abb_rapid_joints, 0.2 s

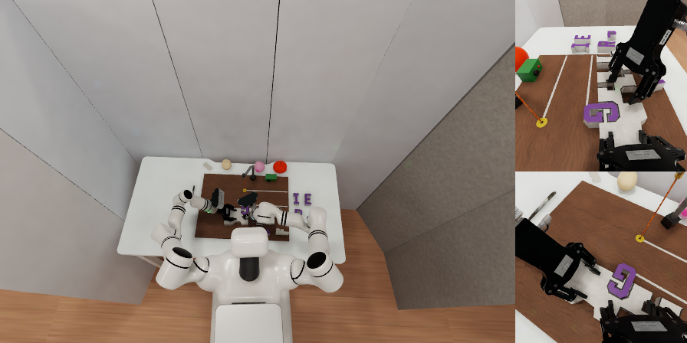R joints 59 111 -141 -86 33 72 53, 345 20 82, 32 20 -92, 51 -86 -1, 57. L joints -34 -104 97 43 -83 -72 99, 347 106 57, 3 -66 -75, -100 -4 -1, 44. Camera -140 -18 1452, 48 0 -88, 3 -100 1
T_ROB_R: MoveAbsJ [58.7,111.5,-141.4,-86.0,33.0,72.1,53.3], vmax, fine, tool0;
T_ROB_R: g_MoveTo 57.3;
T_ROB_L: MoveAbsJ [-33.5,-104.0,96.9,43.0,-83.0,-72.2,99.3], vmax, fine, tool0;
T_ROB_L: g_MoveTo 44.3;

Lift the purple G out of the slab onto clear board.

T_ROB_R: MoveAbsJ [62.0,117.1,-138.6,-79.4,29.9,75.4,60.7], vmax, fine, tool0;
T_ROB_R: g_MoveTo 58.3;
T_ROB_L: MoveAbsJ [-33.3,-104.0,97.6,42.8,-81.9,-71.5,98.8], vmax, fine, tool0;
T_ROB_L: g_MoveTo 43.9;
